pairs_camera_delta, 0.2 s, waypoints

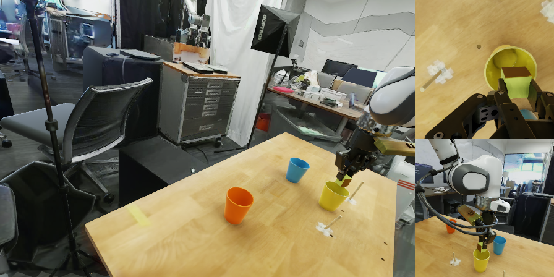R 450 125 666, -18 88 44, -97 -8 -23, 29. Camera 452, 19 -88 -44

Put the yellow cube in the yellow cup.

position x=-5 y=+6 z=+9 rotation rx=-0.2 ry=-0.2 rz=+0.1 grip=-29
